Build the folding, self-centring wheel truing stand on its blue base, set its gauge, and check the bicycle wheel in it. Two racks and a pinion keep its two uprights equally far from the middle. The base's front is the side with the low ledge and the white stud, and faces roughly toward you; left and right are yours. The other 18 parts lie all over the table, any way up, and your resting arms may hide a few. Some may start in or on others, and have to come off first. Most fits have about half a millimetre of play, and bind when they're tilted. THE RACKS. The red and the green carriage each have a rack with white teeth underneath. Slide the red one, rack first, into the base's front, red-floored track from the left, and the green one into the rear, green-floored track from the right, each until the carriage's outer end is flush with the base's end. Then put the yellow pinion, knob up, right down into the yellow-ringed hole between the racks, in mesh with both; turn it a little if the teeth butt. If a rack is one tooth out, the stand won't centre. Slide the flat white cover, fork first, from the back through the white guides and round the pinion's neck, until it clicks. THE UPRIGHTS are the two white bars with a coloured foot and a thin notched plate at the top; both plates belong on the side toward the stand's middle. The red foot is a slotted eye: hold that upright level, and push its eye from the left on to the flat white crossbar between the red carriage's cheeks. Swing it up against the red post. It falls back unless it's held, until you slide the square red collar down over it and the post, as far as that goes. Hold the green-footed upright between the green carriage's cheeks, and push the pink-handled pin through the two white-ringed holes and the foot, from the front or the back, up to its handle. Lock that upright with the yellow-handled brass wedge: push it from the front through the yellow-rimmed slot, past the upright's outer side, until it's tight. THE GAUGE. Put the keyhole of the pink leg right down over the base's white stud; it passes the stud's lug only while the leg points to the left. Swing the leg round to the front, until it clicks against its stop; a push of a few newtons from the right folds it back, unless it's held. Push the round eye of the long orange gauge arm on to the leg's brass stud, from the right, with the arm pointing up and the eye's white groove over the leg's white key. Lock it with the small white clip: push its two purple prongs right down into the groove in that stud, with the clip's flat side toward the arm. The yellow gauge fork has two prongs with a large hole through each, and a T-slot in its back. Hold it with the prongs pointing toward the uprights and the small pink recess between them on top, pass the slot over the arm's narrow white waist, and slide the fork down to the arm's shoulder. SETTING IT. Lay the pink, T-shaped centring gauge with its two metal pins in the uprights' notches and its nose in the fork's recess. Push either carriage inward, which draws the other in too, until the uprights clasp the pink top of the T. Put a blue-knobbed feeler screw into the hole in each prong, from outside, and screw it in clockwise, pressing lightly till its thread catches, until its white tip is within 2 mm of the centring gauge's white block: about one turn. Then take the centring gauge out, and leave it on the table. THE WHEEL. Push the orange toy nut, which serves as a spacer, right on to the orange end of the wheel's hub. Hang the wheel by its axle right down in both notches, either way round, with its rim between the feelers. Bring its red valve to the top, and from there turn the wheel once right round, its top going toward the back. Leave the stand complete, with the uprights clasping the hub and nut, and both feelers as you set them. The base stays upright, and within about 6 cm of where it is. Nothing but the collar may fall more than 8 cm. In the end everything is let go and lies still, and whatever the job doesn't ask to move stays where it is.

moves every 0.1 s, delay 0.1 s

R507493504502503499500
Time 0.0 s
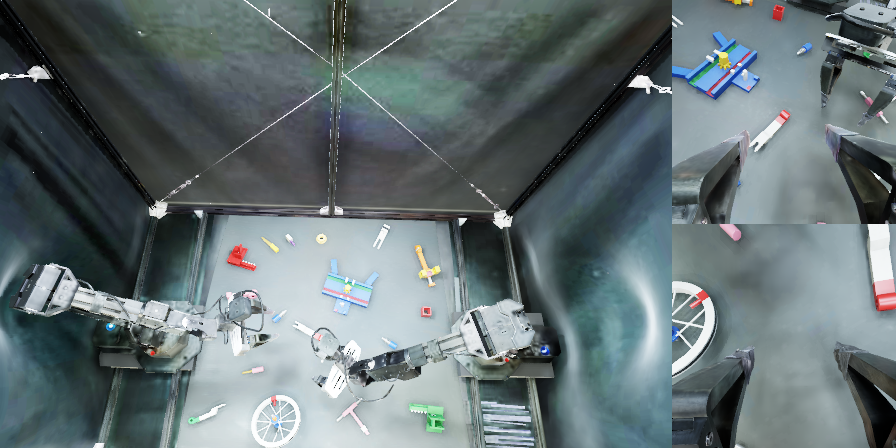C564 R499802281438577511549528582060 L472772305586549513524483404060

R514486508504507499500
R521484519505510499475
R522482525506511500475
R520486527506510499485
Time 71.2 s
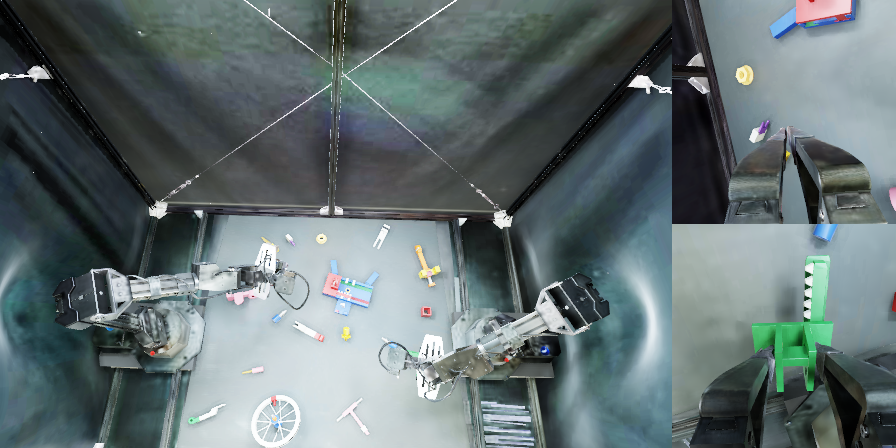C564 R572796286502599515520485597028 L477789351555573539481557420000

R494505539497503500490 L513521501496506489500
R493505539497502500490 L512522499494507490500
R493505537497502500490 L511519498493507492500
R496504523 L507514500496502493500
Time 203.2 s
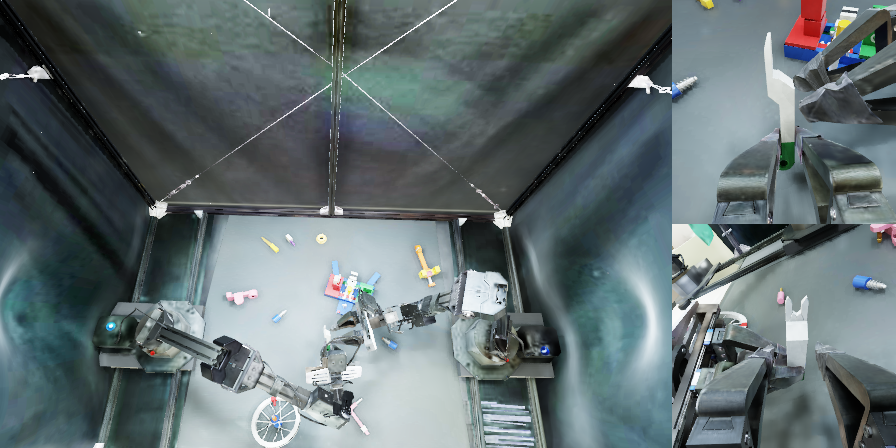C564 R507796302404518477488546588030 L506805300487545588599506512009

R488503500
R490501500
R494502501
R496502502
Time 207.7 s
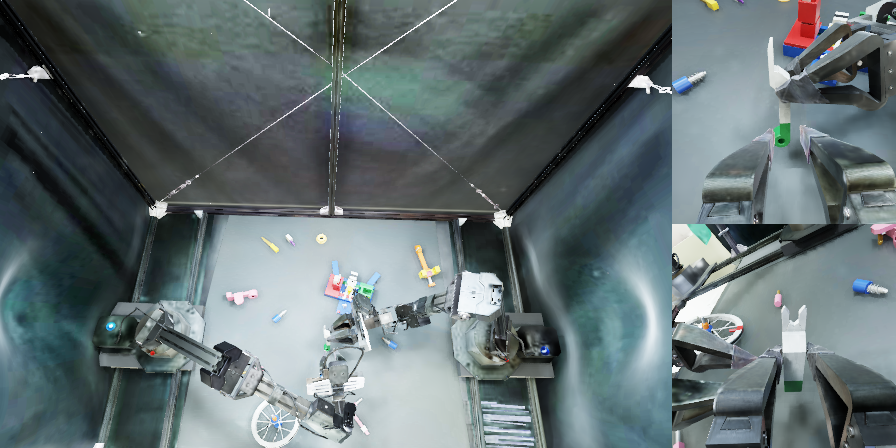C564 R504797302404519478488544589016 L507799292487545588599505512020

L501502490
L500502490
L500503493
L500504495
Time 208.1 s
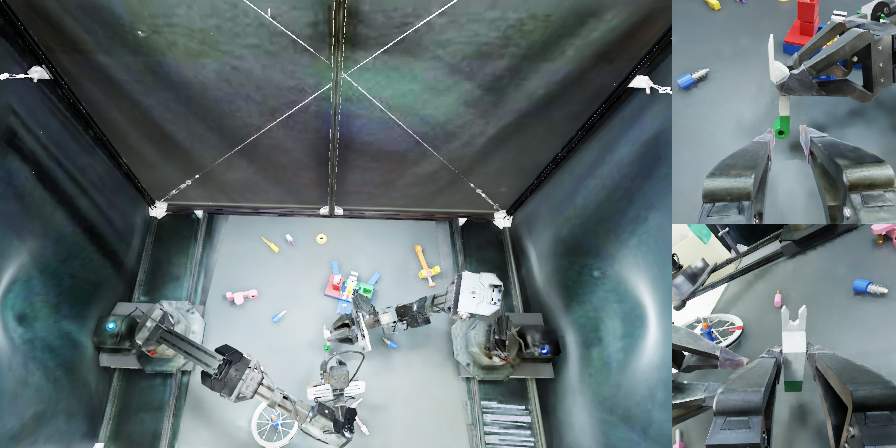C564 R504797302404519478488544589016 L507798290487545588599505512020

L500505498
L500505499
L500505499
L500504499
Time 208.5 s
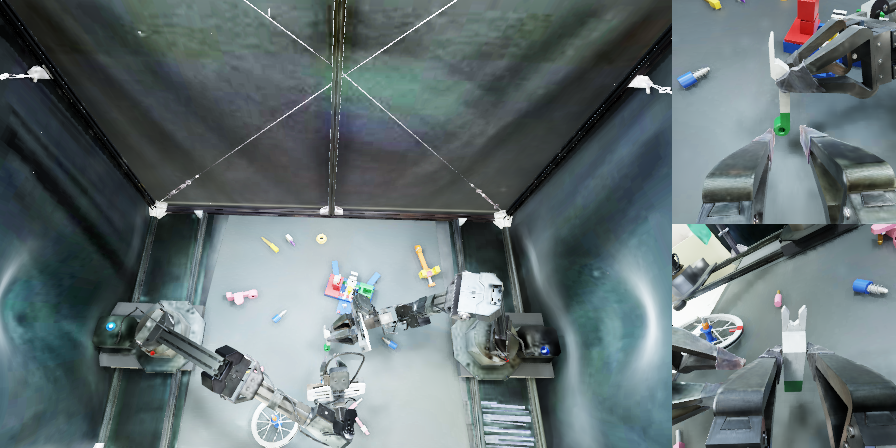C564 R504797302404519478488544589016 L507799289486545588599506512020

L500503499
hold
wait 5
R502491503502502500490
R505481505504504499490
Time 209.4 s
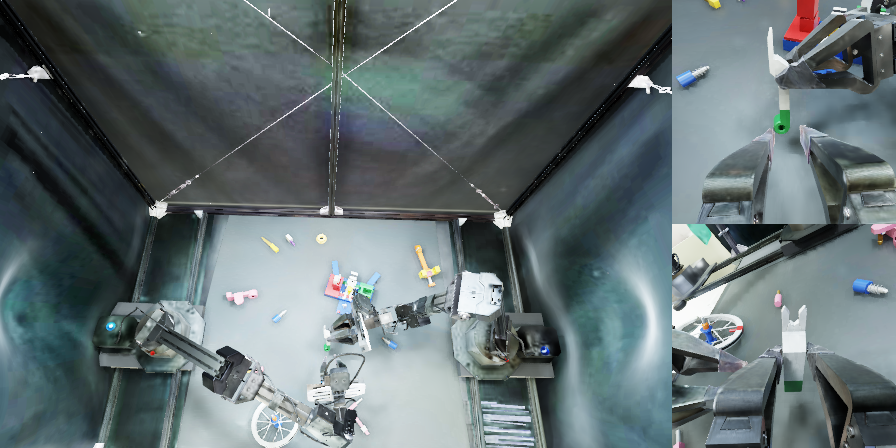C564 R504796302404518478488544589016 L507799289486545588599506512020

R516473517509508498490
R527471526512510497490
R531476530512510496490
R530483533510510496490
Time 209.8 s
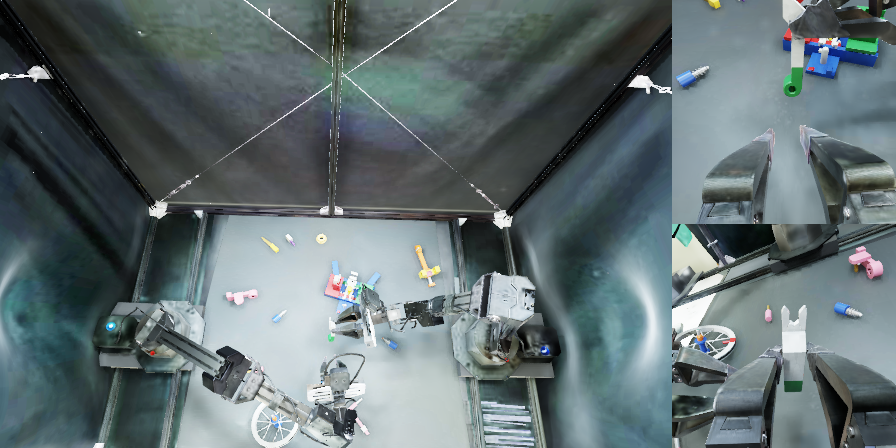C564 R509786308403520488496535594016 L507799289486545588599506512020

R528490530508508496490
R528492529508508496490
R529492529508508496490
R528494528508507496490
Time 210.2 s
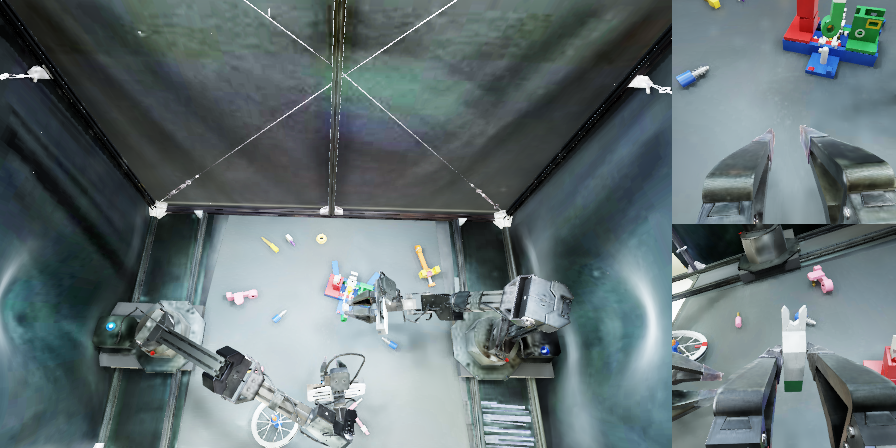C564 R519778320403523503508523597016 L507799289487545588599506512020

R528497529508508496490
R528499528509508496490
R527501527508508496490
R519504517505505496490
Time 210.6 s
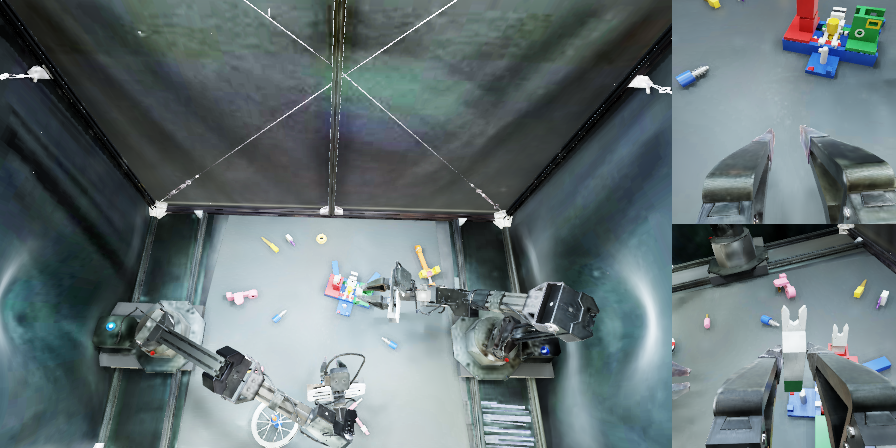C564 R528774330404524514518512598016 L507799289487545588599506512020

R516512514505505496490
R514517511505505496490
R513519510505506496490
R512518511503506496490
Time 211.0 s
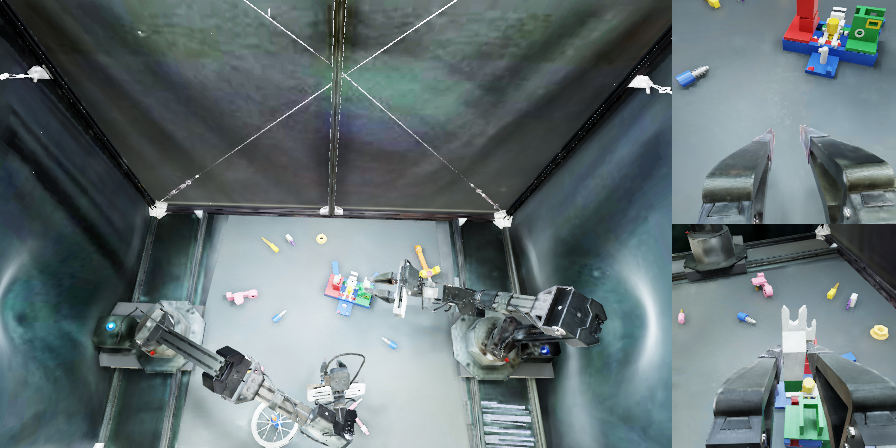C564 R532775334405524522523503597016 L507799289487545588599506512020

R510518509502505496490
R508517506501504497490
R506517504499503497490
R505519501498502497490
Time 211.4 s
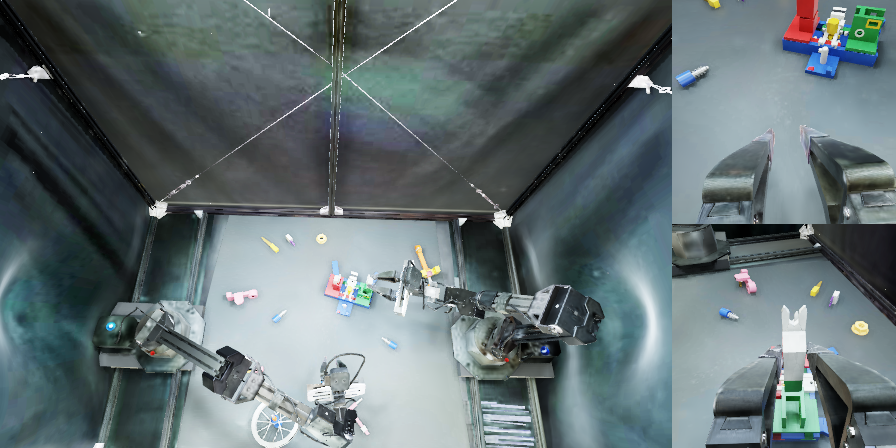C564 R534777336407524527528500596016 L507799289487545588599506512020

R504519499498500497490
R503519499
R503516499
R504514500499501497490
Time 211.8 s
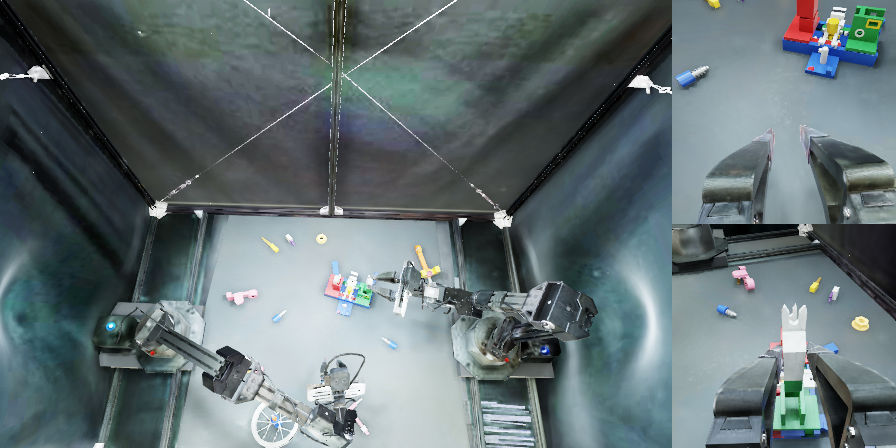C564 R534780336407524527527500596016 L507799289487545588599506512020

R504512499499501497490
R504511499499500497490
R503511498498500497490
R503511498498500498490
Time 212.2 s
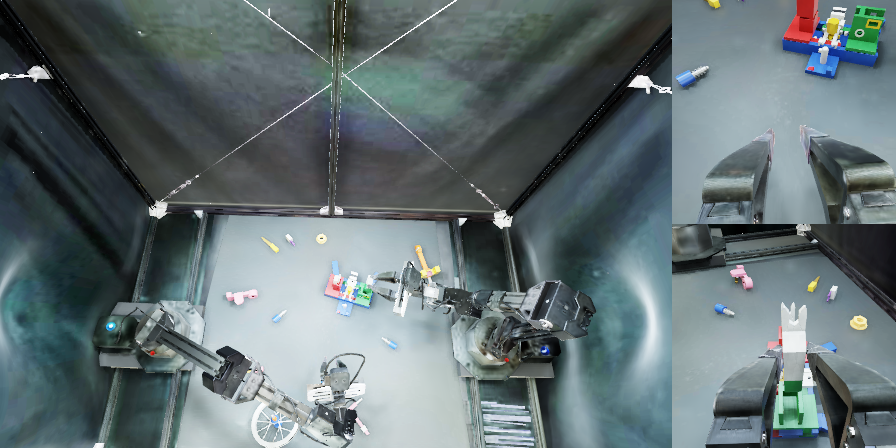C564 R534780337407524527528500596016 L507799289487545588599506512020

R503509499
R502504500
R501502500
hold
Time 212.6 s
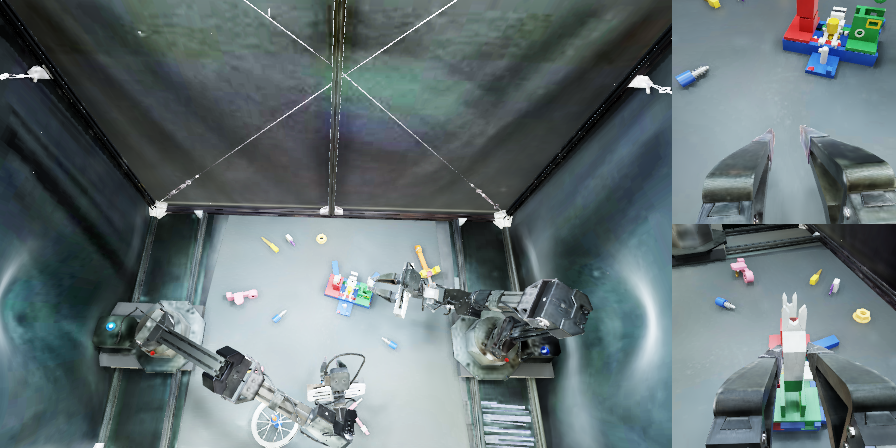C564 R535782336407526527528500596016 L507799289487545588599506512020

hold
hold
hold
R500503501
R500507501
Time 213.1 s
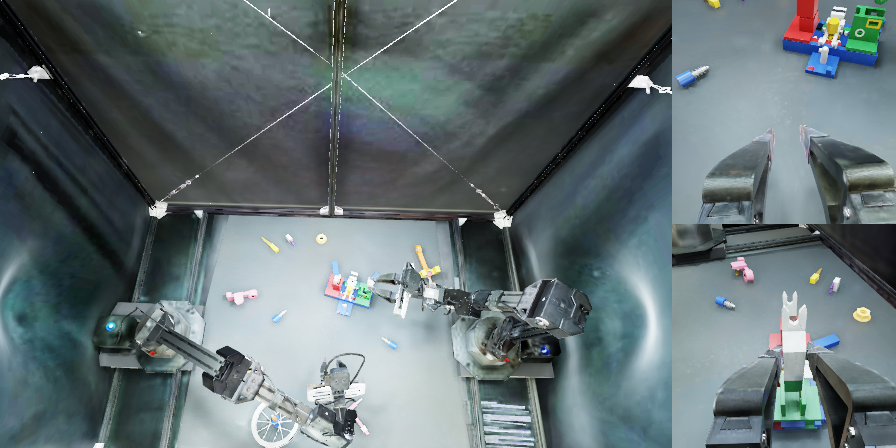C564 R535783336407526527528501596016 L507799289487545588599506512020

R500505500
R500504500
R500506500501501499490
R500506499
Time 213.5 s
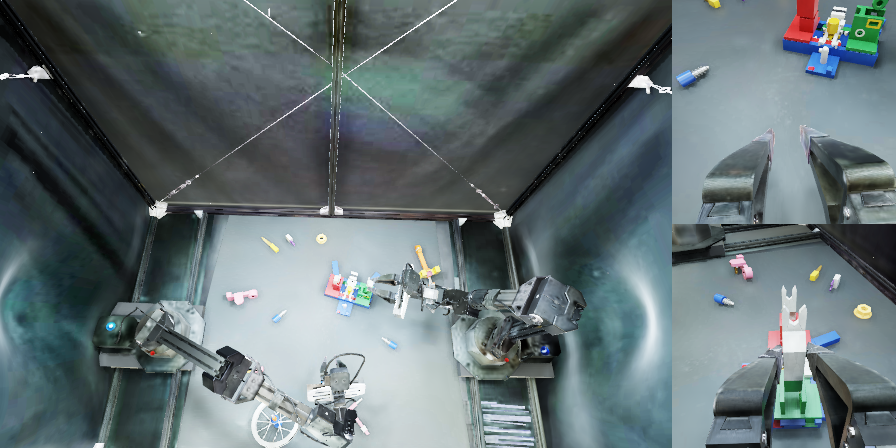C564 R535785337408527528529500596016 L507799289486545588599506512020

R499502499
R499501497
R499500497
R499500497
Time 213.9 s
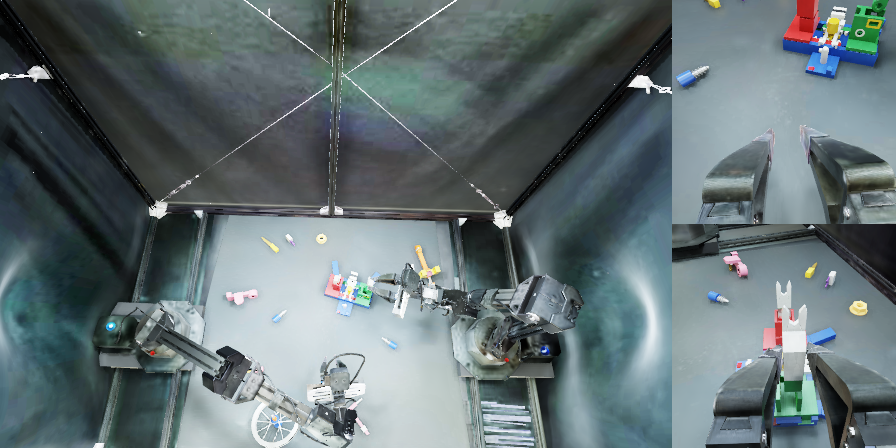C564 R535786337408527529530500595016 L507799289486545588599506512020

R498499497
R498499497
hold
hold
hold
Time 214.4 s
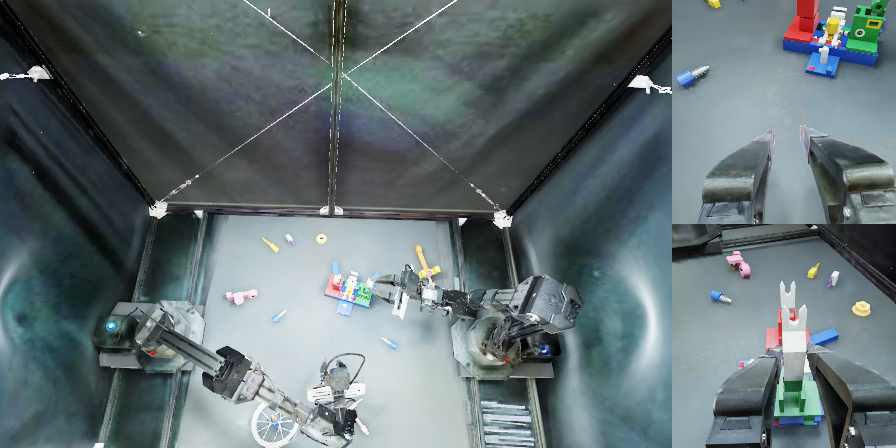C564 R535786337408527528529500596016 L507799289486545588599506512020

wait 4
R500501500
R500502500
R500503500
R500503500
R500507500
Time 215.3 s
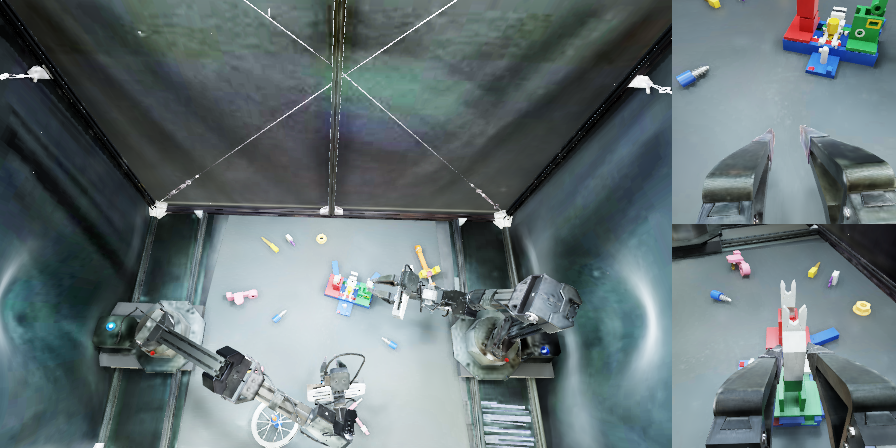C564 R534786336408527528529500596016 L507799289486545588599506512020

R501511500
R501513501
R501513500
R501513501
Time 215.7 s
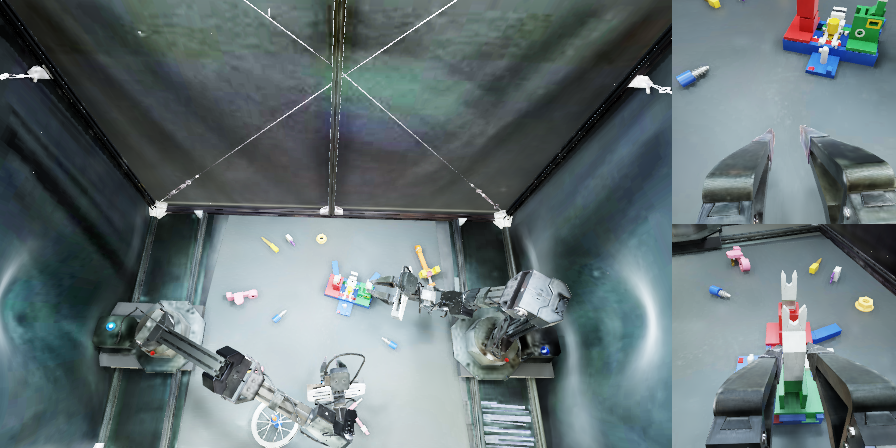C564 R534790336408527528529500596016 L507799289486545588599506512020

R501512500
R501509500
R498506501
R496504502
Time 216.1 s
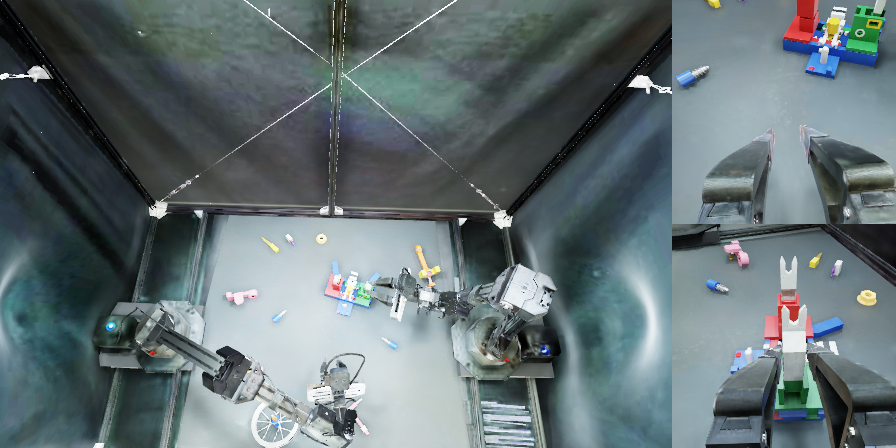C564 R534794337408527528529500596016 L507799289486545588599506512020

R493503502
R492500502
R492498503
R494497503
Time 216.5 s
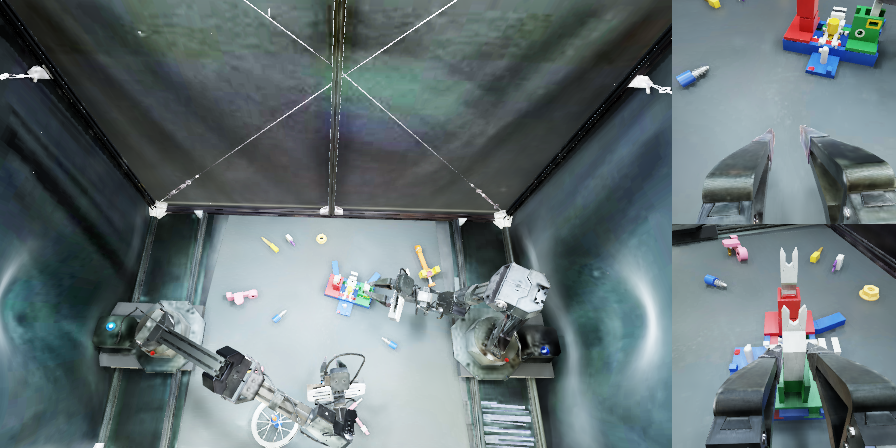C564 R533795337408528528529500596016 L507799289486545588599506512020

R495498502
R497498502
R497498501
R497497502
R497497502
R498498501
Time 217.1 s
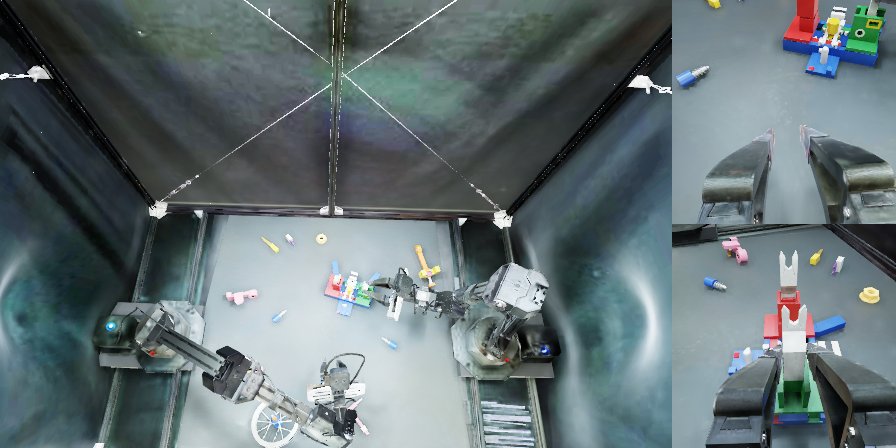C564 R532795337408527528529500596016 L507799289486545588599506512020

R499498501
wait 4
L498501499498501503500
L496501499495503507500
L494501500491505511500
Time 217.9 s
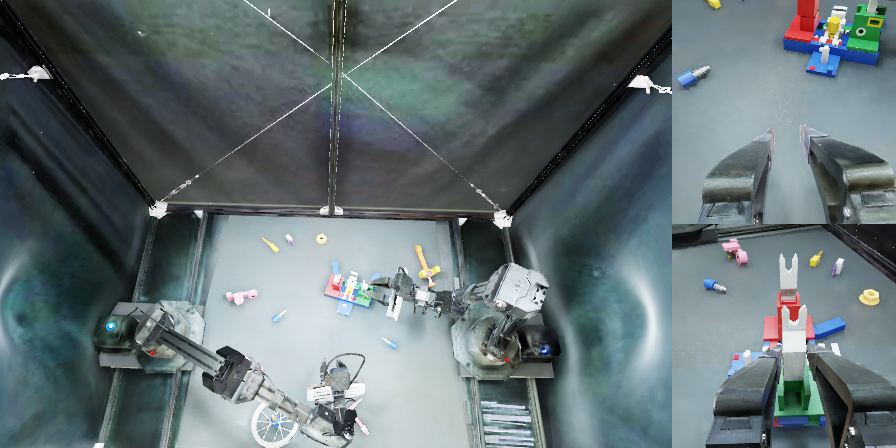C564 R532794337408527528529500596016 L507801289486545588599511511020

L494498502488507513500
L493494503486508513500
L494494505485508513500
L492495505485508512510
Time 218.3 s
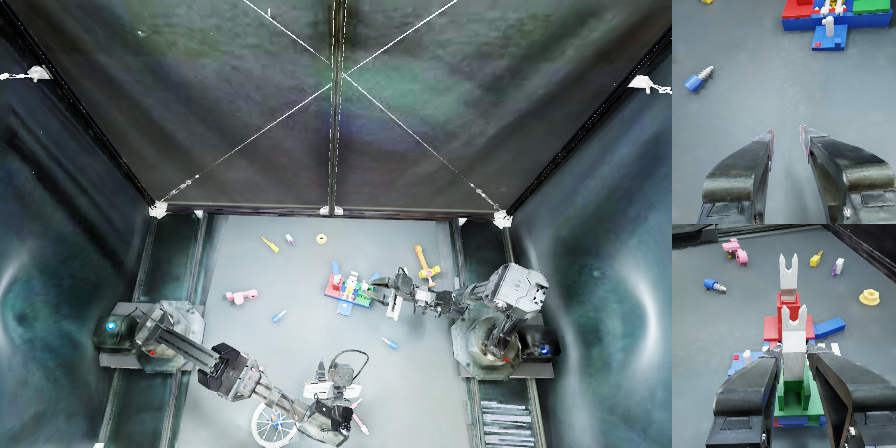C564 R532794337408527528529500596016 L504803289485554583595530497020

L491496504485508512510
L490495503485508511509
L489495504485508511500
L488495502485509511509
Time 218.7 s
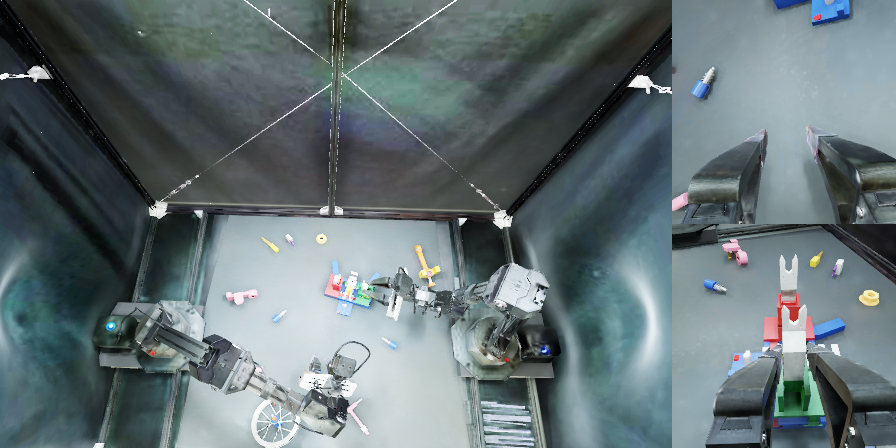C564 R532794337408527528529500596016 L500804290484563576589543483032

L487496502484509511507
L485496501484509510505
L485497500484509509500
L484496500484509508500
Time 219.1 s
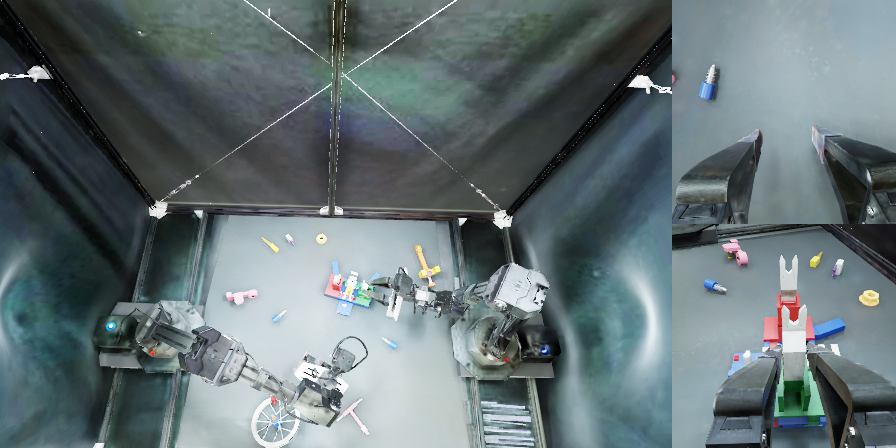C564 R532794337408527528529500596016 L494805290482574565576553462040

L483497499483510508500
L481497498483510507500
L480497498483510507500
L479497497482510506500
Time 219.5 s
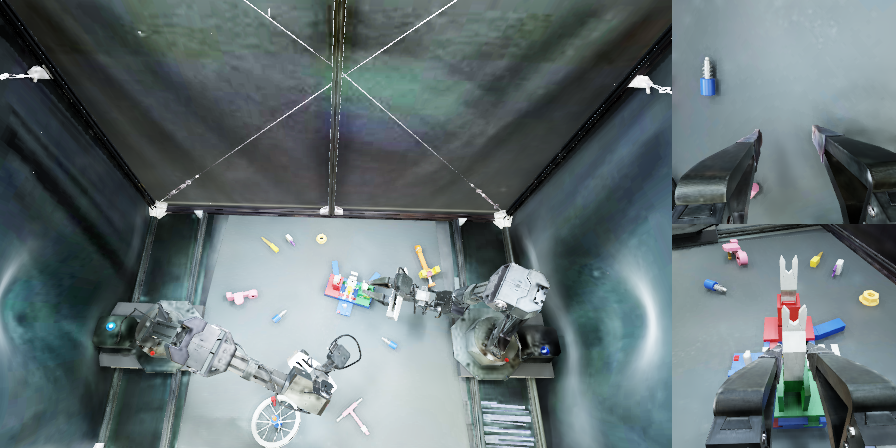C564 R532794337408527528529500596016 L487805289481583553562552442040

L479498496482510506500
L479498495482510505500
L478498495482510504500
L477497493482511502500
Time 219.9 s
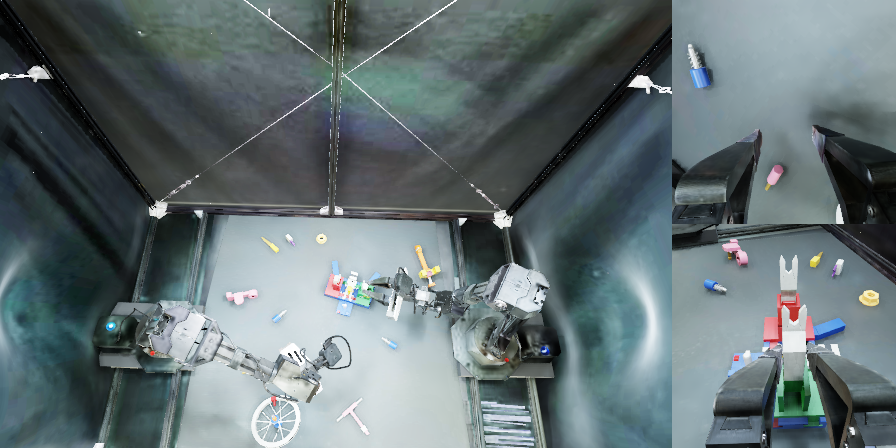C564 R532794337408527528529500596016 L478806287480590538548543424040

L476498493482511502500
L475499492482511501500
L475500492481511501500
L476499492482510499500
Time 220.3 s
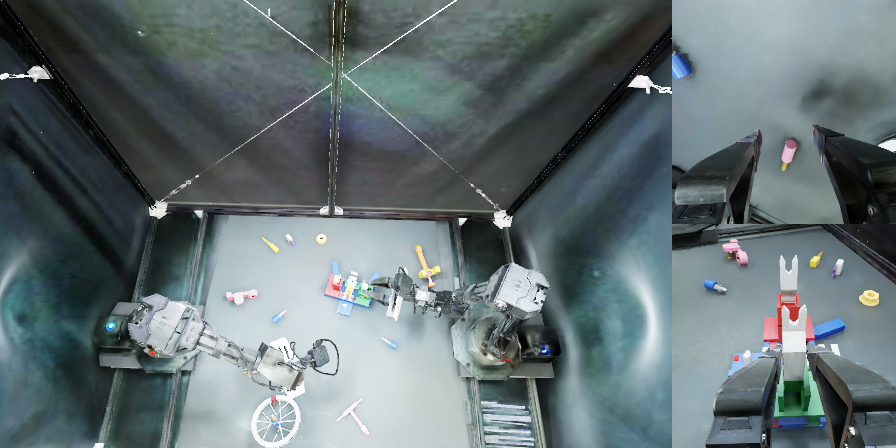C564 R532794337408527528529500596016 L469806285481596522532527409040

L480499493485507498500
L483499493487506498500
L491499495492503498500
L494499497493502498500
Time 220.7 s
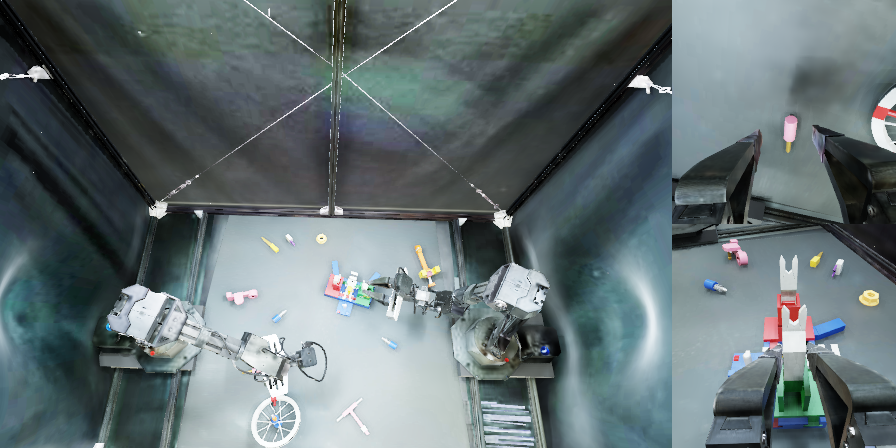C564 R532794337408527528529500596016 L462805283483598510523514404040

L493500497494502498500
L493500496493502498500
L494500497494502498500
L494500497494502498500
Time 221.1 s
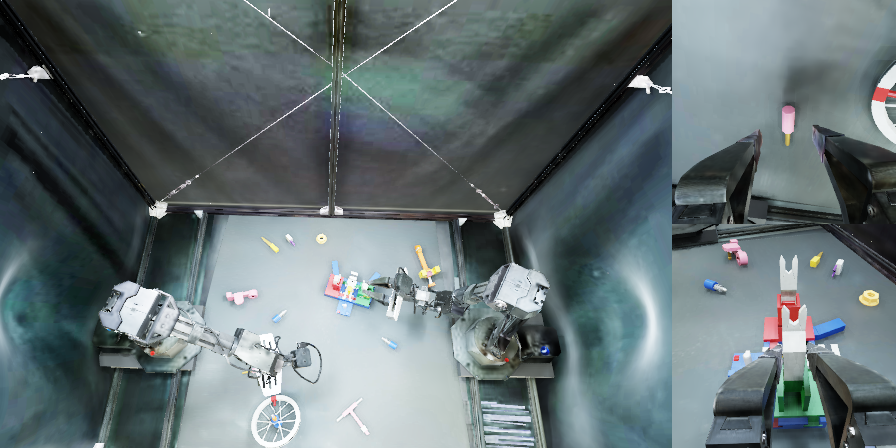C564 R532794337408527528529500596016 L459806282485599505519508402040

L494499497494502498500
L495499497494502498500
L498500498496500499500
hold
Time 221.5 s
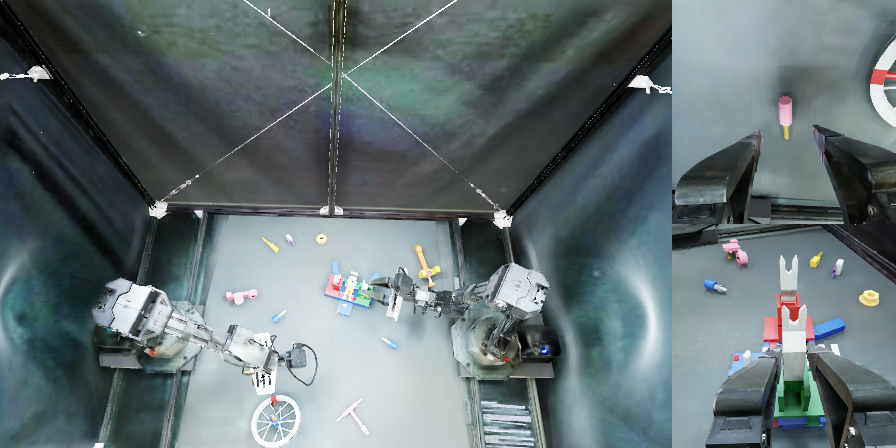C564 R532794337408527528529500596016 L457805281486599501515503401040

hold
hold
L502500499
hold
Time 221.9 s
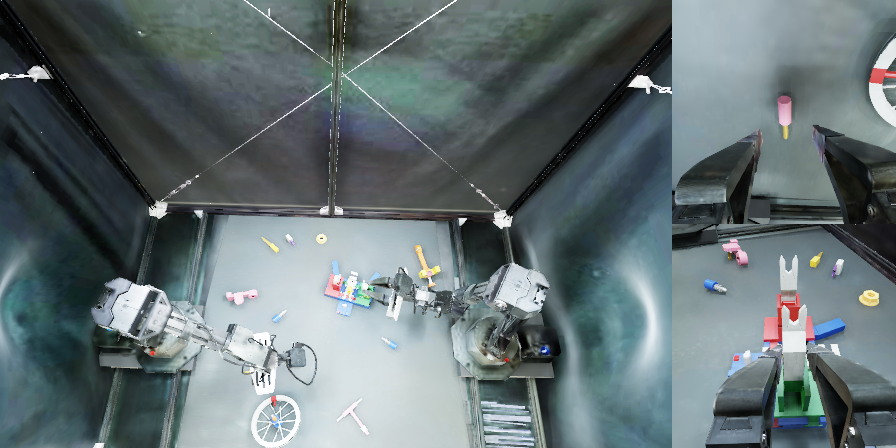C564 R532794337408527528529500596016 L457805281486599500516502401040

hold
hold
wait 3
L499509500
L499516500500500501500
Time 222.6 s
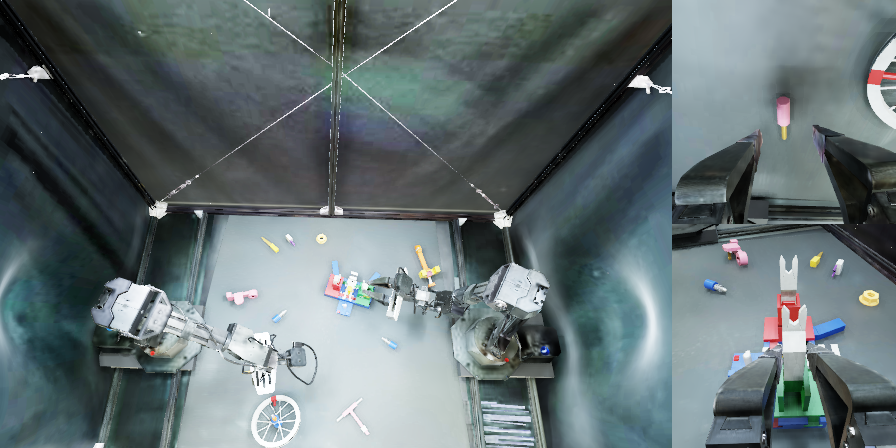C564 R532794337408527528529500596016 L458806281487599499517501401040

L497521500
L497518501500500503500
L497516501
L496515501
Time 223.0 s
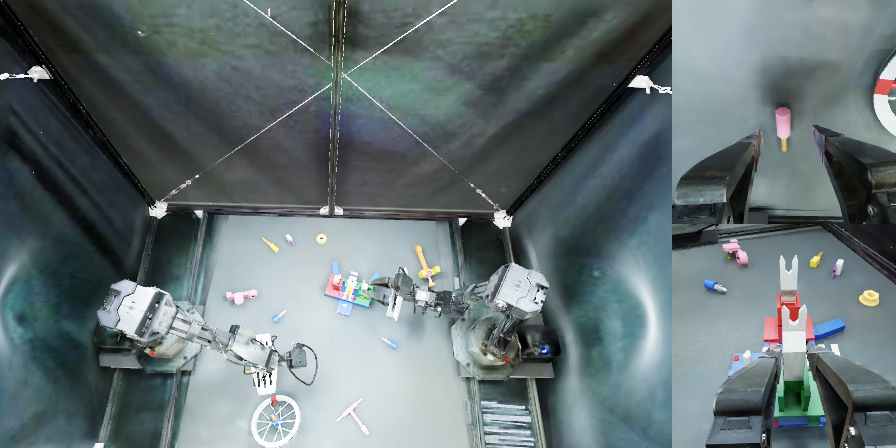C564 R532794337408527528529500596016 L458810281487599498516501401040

L496514501
L496513500
L496510500
L496510500
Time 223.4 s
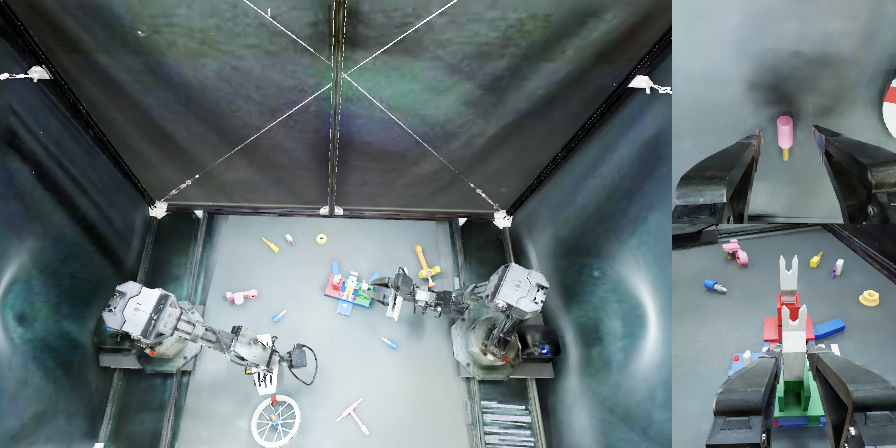C564 R532794337408527528529500596016 L457814281486599498517501401040

L496511500
L496510500
L497507500
L497505499
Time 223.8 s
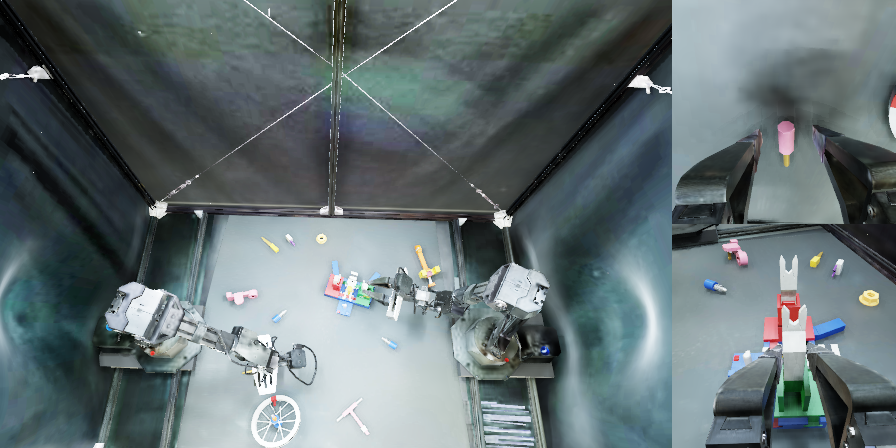C564 R532794337408527528529500596016 L457815281486599498517501401040

L497504500
L497504500
L497504500
L497503500
L498502499
hold
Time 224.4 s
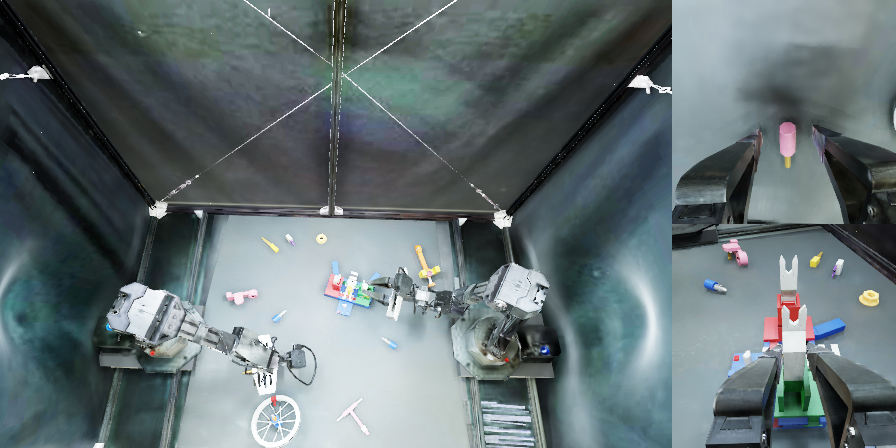C564 R532794337408527528529500596016 L456816281485599498517501401040

hold
hold
hold
L500500500500500500460
L500500500500500500460
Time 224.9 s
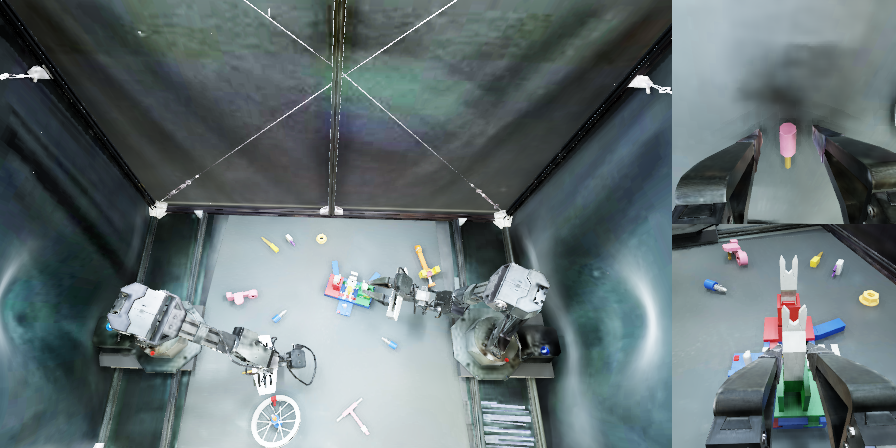C564 R532794337408527528529500596016 L456817281485599498517501401026

L499500500500500500474
L499500500500500500489
L500500500500500500489
L500500500500500500489
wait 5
L500495500
L500491500
L500481500
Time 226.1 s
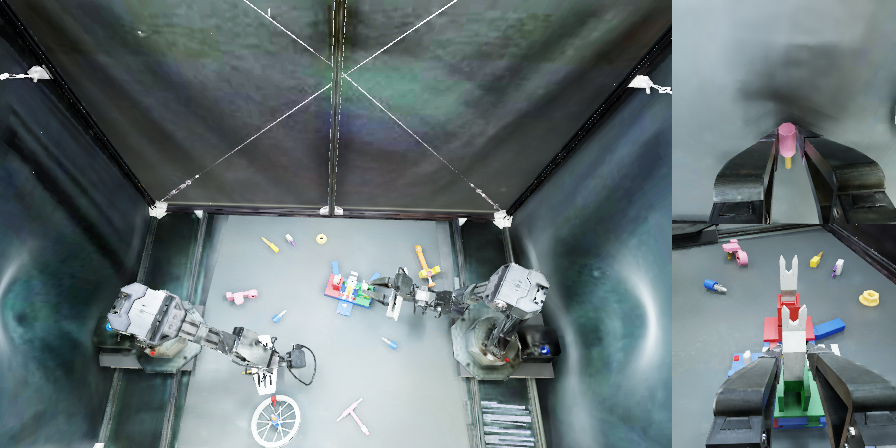C564 R532794337408527528529500596016 L456816281484599499517501401012

L503471499
L507471499500504497490
L510475499501508497490
L514477501501515496490
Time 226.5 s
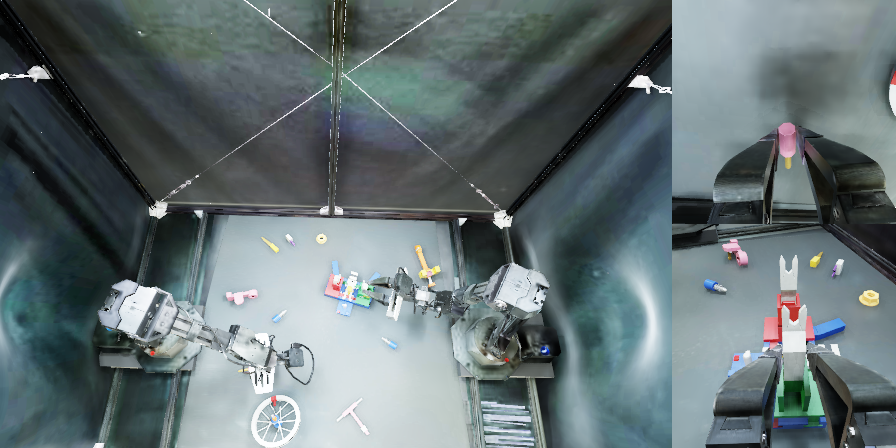C564 R532794337408527528529500596016 L455810282483598500513503401012

L517477503502519496490
L523477505502521496490
L527479506502521496490
L529482507502521496490
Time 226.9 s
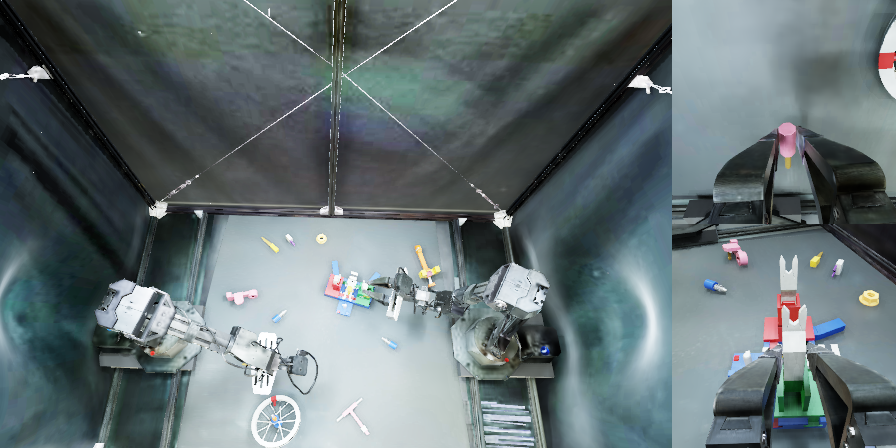C564 R532794337408527528529500596016 L460804284485599507488505401012

L530486508503521496490
L532489509503520496490
L534490510503520497490
L534491511503520497490
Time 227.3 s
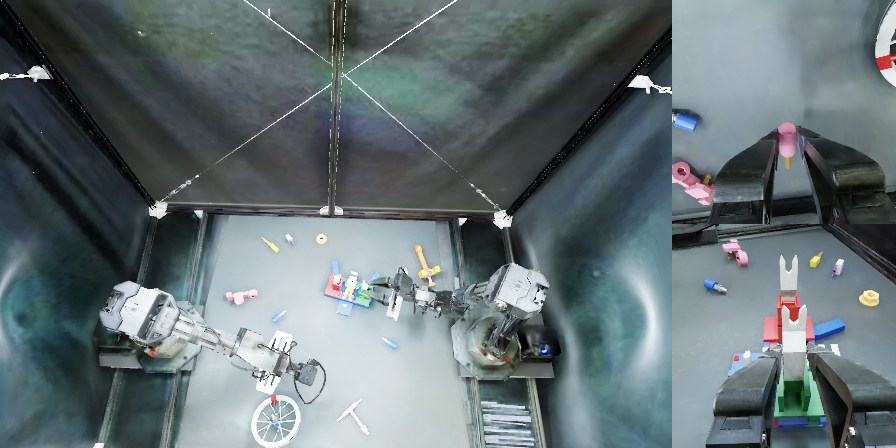C564 R532794337408527528529500596016 L468801286490599513463509408012

L536492513503520497490
L537494513502519496490
L537495514502519497490
L538495514502519496490
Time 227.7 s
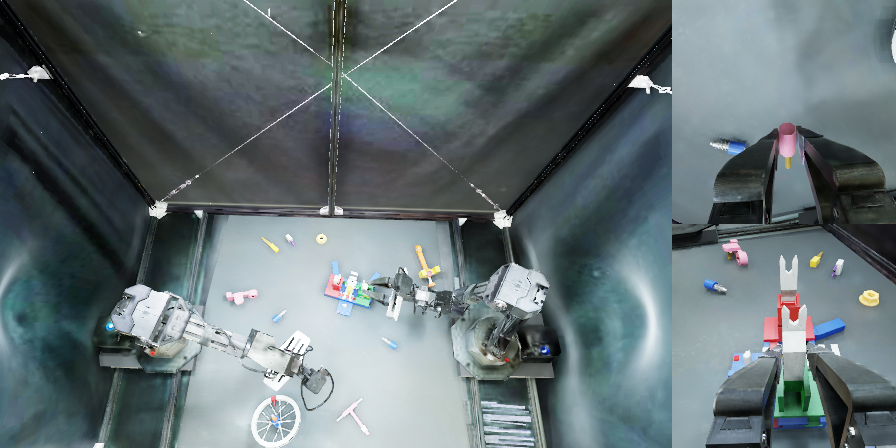C564 R532794337408527528529500596016 L479800290496598518440512421012

L539496514503519496490
L539497514503519496490
L540497515503519496490
L540498515502519495490
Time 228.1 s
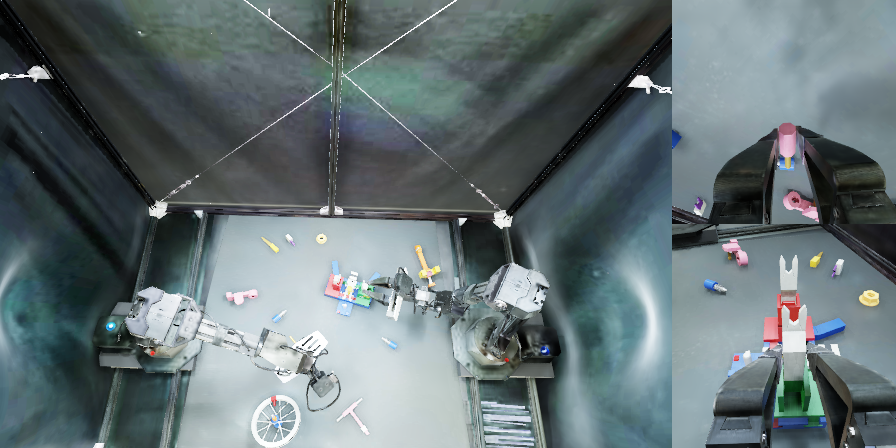C564 R532794337408527528529500596016 L488801293501598521424515437012

L539498515502519495490
L539498516502519495490
L539499516502519496490
L538500516502519496490
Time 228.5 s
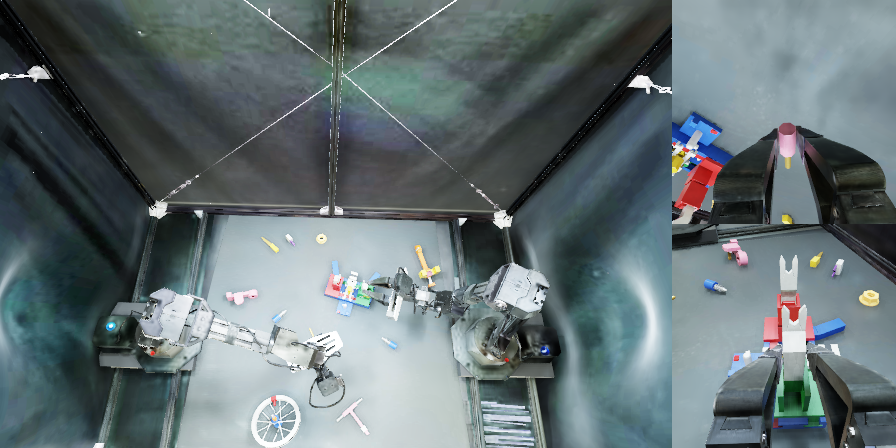C564 R532794337408527528529500596016 L501803298510597523409518463012

L538500516502519495490
L537500517503519495490
L536500517502519495490
L535499518502519495490
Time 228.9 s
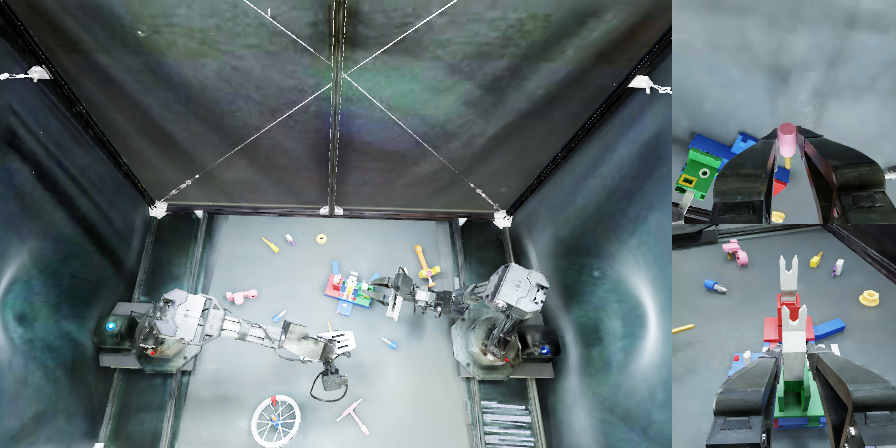C564 R532794337408527528529500596016 L511806302518596522403520488012

L534500519502519495490
L531500519502518495490
L528499519502517495490
L521497516501511496490
